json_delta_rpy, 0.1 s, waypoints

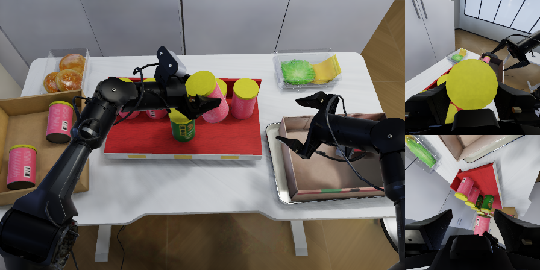R 358 -199 252, 56 54 -63, -82 48 -32, 91. L 410 -3 287, 38 -83 -41, -86 -48 18, 68. Camera -7 1 846, 48 1 -88, 1 -100 0

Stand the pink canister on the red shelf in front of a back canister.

{"right": {"position": {"x": 9.9, "y": -70.6, "z": -62.2}, "rotation": {"roll": -19.7, "pitch": 6.8, "yaw": -1.4}, "grip": 0.88}, "left": {"position": {"x": -2.4, "y": 76.8, "z": -8.9}, "rotation": {"roll": 10.2, "pitch": 0.6, "yaw": 9.6}, "grip": 0.63}}
